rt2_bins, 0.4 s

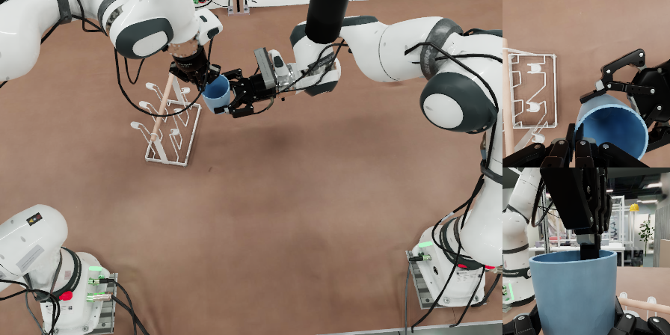R 414 101 250, -19 98 -3, 98 19 -1, 72. L 425 126 300, 3 -8 -100, -24 -97 7, 6. Camera -184 28 1153, 39 -2 -92, -7 -100 -1

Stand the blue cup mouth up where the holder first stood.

0 129 127 125 128 129 128 0 128 128 129 128 128 128 254
